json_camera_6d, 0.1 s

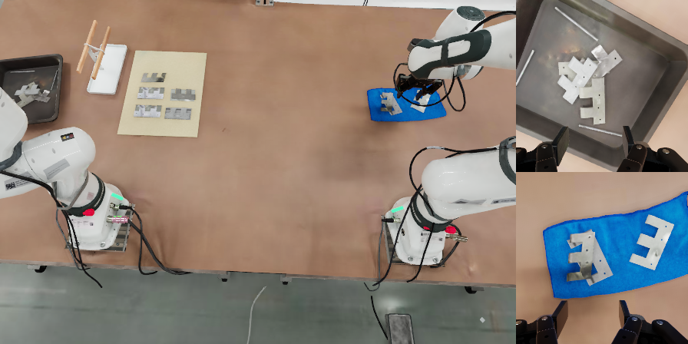R 534 -269 1134, -1 38 92, 99 13 -4, 63. L -913 -309 1109, -3 41 91, 59 74 -31, 64. Camera 1067, 2 -37 -93
{"right": {"position": [0.534, -0.269, 1.134], "rotation": [0.131, -0.916, 0.378, 0.991, 0.126, -0.038], "gripper": 0.063}, "left": {"position": [-0.913, -0.309, 1.109], "rotation": [0.806, -0.531, 0.263, 0.592, 0.742, -0.314], "gripper": 0.064}}

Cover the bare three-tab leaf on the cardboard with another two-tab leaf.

{"right": {"position": [0.534, -0.269, 1.134], "rotation": [0.133, -0.916, 0.379, 0.991, 0.128, -0.039], "gripper": 0.063}, "left": {"position": [-0.930, -0.308, 1.122], "rotation": [0.800, -0.551, 0.238, 0.600, 0.744, -0.293], "gripper": 0.063}}
